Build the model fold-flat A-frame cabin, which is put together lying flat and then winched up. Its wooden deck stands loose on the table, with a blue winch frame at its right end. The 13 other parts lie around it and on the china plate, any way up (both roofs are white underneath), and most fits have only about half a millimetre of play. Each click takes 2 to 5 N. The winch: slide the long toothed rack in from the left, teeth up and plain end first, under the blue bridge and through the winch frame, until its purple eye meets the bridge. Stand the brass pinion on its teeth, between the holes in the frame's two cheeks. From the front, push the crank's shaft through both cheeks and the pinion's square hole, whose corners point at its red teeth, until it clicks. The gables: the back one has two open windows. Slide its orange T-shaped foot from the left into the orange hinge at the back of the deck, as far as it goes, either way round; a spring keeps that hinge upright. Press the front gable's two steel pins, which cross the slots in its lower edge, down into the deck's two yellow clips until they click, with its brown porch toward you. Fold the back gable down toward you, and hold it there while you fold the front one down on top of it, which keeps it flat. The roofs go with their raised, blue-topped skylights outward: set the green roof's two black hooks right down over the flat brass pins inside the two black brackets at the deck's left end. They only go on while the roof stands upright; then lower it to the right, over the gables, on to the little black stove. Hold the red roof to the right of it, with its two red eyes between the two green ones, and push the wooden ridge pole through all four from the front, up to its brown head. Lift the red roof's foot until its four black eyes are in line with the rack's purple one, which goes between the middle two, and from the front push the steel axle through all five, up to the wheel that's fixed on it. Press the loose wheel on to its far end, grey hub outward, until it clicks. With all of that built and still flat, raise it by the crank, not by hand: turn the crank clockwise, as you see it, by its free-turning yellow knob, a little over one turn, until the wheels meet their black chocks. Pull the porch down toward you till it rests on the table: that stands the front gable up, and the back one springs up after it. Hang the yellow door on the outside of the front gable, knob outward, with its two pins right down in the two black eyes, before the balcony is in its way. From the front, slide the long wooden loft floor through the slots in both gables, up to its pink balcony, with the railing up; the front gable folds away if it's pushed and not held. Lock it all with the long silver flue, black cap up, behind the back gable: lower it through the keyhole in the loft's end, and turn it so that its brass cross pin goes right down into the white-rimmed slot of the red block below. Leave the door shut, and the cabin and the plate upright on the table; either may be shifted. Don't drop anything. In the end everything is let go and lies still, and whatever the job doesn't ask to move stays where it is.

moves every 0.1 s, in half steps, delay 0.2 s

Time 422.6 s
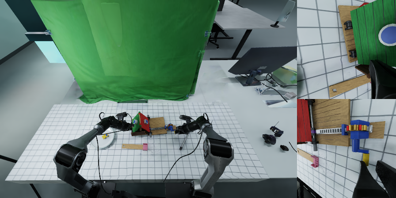C549 R551711353448585512586550511024 L466702357545586523589456491000

R511486497 L507528499
R508490497 L506524501
R504496497 L506518501
L506514501
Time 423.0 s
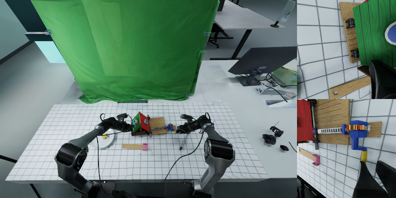C549 R552708353448585512586550511024 L467705356545586523589455491000

L504512500
L504512500
L504512500
L504510502
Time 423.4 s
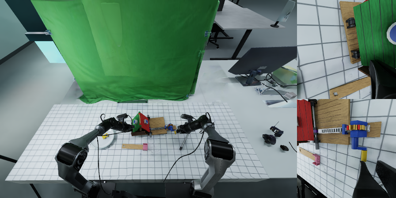C549 R552708353448585512586550511024 L467705357545586523589455490000

L502506501
hold
hold
hold
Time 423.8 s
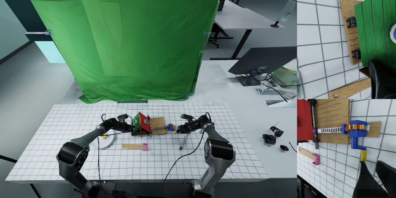C549 R552708353449585512586550511024 L467707357545586523589456490000

L503502490
L504502479
L506504471
L506500471
L507498474
